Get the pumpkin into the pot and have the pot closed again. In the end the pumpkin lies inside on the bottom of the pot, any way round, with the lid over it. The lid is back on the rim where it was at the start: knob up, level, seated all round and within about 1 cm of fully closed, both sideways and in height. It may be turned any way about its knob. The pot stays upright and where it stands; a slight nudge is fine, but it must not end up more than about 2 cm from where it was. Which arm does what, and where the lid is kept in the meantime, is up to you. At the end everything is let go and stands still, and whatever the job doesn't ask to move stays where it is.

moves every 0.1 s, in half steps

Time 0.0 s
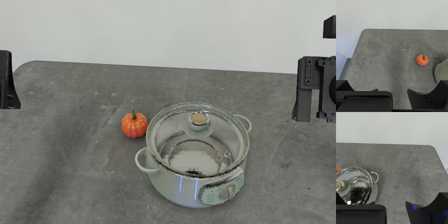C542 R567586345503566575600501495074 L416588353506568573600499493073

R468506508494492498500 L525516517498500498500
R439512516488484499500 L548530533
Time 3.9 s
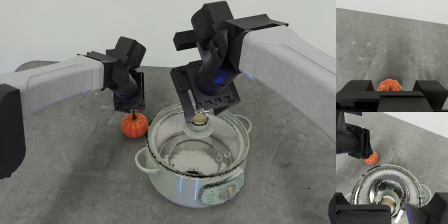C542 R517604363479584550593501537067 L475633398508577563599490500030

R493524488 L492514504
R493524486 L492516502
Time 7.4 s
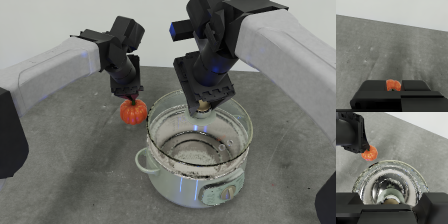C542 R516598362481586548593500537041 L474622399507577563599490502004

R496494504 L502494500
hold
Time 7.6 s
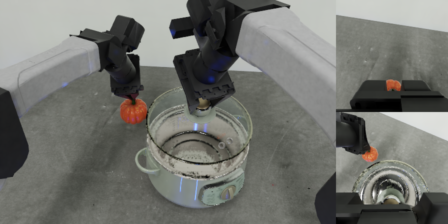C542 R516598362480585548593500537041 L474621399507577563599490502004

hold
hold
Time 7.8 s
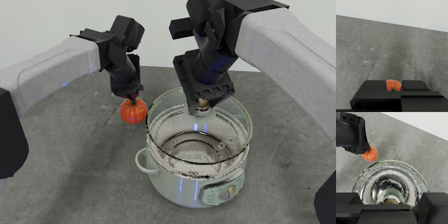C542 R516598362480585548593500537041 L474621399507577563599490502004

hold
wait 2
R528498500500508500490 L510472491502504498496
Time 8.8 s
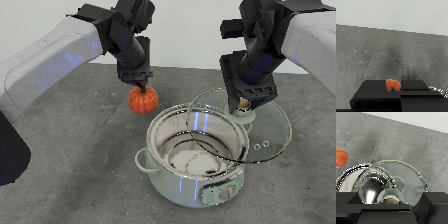C542 R541600365491586550599501516041 L485603391515574566599487492004

R637480480504538502490 L609406410515526489496
R637486478502538500490 L611444401510526493496
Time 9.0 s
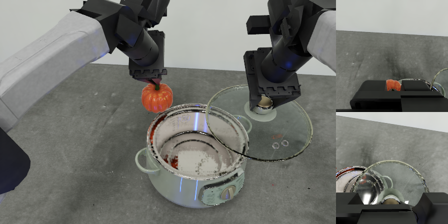C542 R553599366497585552600501506041 L495597383523571566597485483004

R637492478500538500490 L610466398506524496496
R635494476500536500490 L601492402506522496496
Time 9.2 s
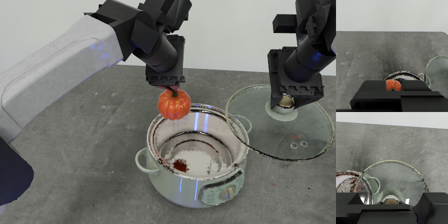C542 R564599366502585552600501495041 L506596375529570565595484475004

R633494476500536500490 L591510409506518498496
R587494477500524500490 L556542431502510500496
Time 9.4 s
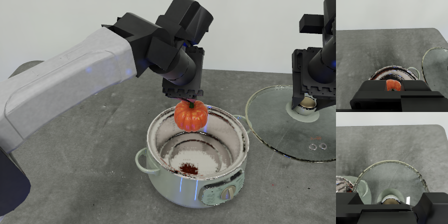C542 R575599365507585551599500485041 L515599368534569564593483469004

R541492482500512500490 L528566456502504500496
R507494486 L499584478
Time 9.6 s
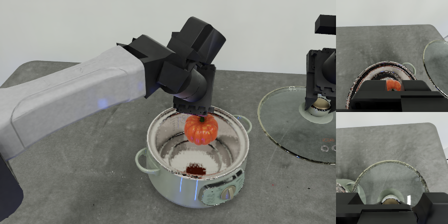C542 R580599364510585551598499481041 L519606365536569563592482466004

R493494488 L481588489
R493492488 L479570491
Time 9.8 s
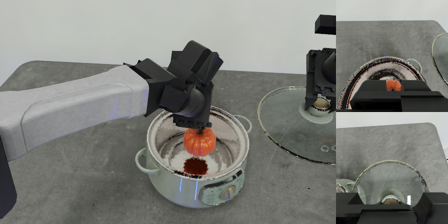C542 R580599364510585551598499481041 L518616364535570562593483467004

R493494488 L481550491
R493494488 L486520495
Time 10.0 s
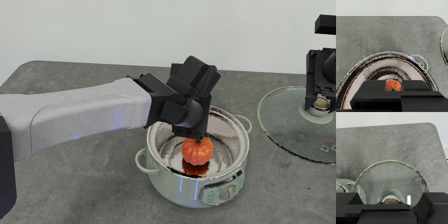C542 R580599364510585551598500481041 L518622364535570562593483467004

R493494488 L488506495
R493494488 L486496493
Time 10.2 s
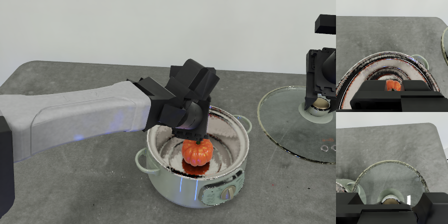C542 R580598364510585551598500481041 L518622364535569563593483467004

R495496488 L486498493
R497498490 L486496493
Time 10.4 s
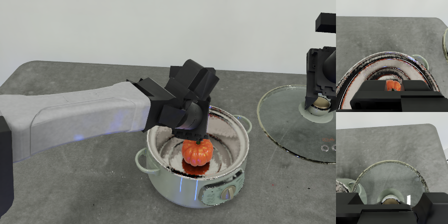C542 R579597363510585552598500482041 L518622364536569563593482467004

R500504494 L486496493
R500506498 L486496493
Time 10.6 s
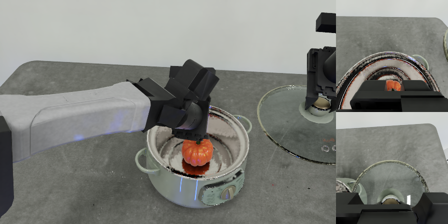C542 R579597363510585552598500482041 L518622364536569563593482467004

R500506500 L486496493
L488498495
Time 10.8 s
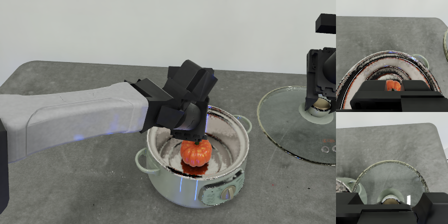C542 R579597363510585551598500482041 L517622364535569564593483467004

L492498498
L496498500
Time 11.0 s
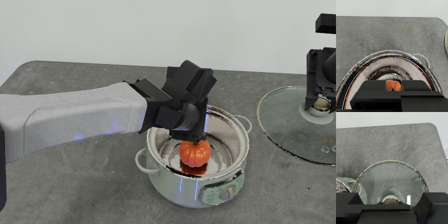C542 R579597363510585551598500482041 L516622363535569564593483468004

hold
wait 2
L500496500500502500528
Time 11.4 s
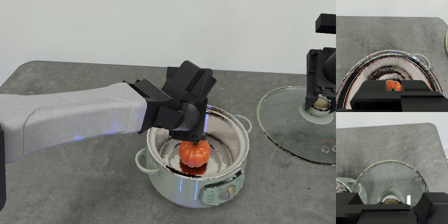C542 R579597363510585551598500482041 L516622363535569564593483468006

L500496500500502500528
L500496500500500500523
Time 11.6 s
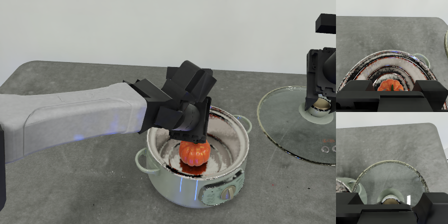C542 R579597363510585551598500482041 L516622363535569564593483468032

hold
hold
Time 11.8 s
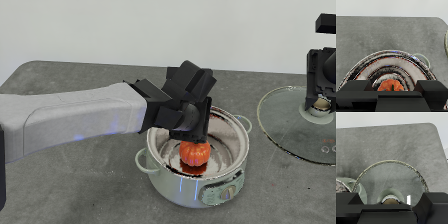C542 R579597363510585551598500482041 L516622363535569564593483468032

hold
hold
hold
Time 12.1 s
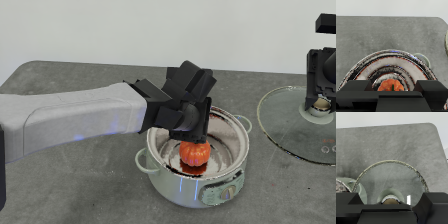C542 R579597363510585551598500482041 L516622363534569564593483468032

L500474498
L496452496
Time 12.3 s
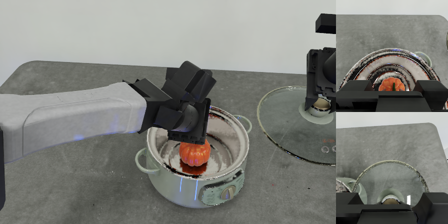C542 R579597363510585551598500481041 L515623362533571562594485468032

R480502499498494500490 L498418498
R458502498498490500490 L502390504508500492500
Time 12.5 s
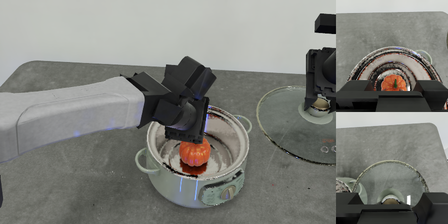C542 R578597363509585551598500483041 L513619361531573561594486468032

R450502499498488500490 L506388506509500489500
R436500496496484500490 L491400515509496489500
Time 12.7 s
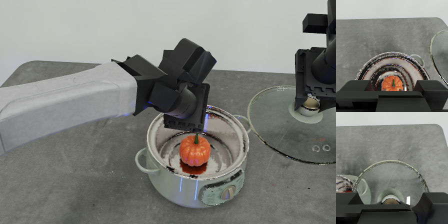C542 R572598363506586551599500487041 L513610361533571562594485468032

R429502492496482500490 L473420520508494494500
R421500490496480498490 L459434522504490496500
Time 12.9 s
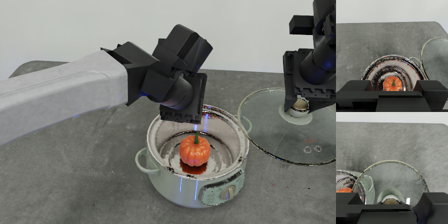C542 R566598363503587550600500493041 L510605361532571563594484469032

R418498495498478498490 L444446535504486496512
R417496493496478498490 L436452542506482496512
